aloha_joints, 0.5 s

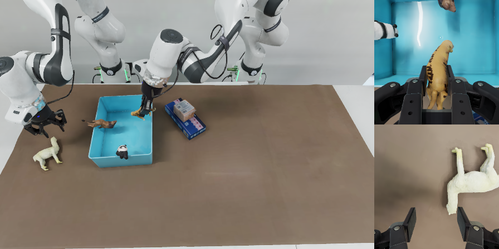R joints -17 3 2 -127 -1 130 -41, 518 -534 102, 0 0 -100, 49 -87 0, 59. L joints -31 24 -25 -96 -1 138 40, 472 -171 174, 9 -37 -92, -100 -4 -8, 28. Camera 1044 -27 873, -59 4 -81, 3 100 3
[-0.541, 0.414, -0.433, -1.670, -0.020, 2.409, 0.704, 0.32, -0.299, 0.051, 0.044, -2.218, -0.014, 2.270, -0.722, 0.67]

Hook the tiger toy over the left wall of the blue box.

[-0.549, 0.444, -0.422, -1.703, 0.011, 2.452, 0.694, 0.00, -0.299, 0.051, 0.044, -2.218, -0.014, 2.270, -0.722, 0.66]
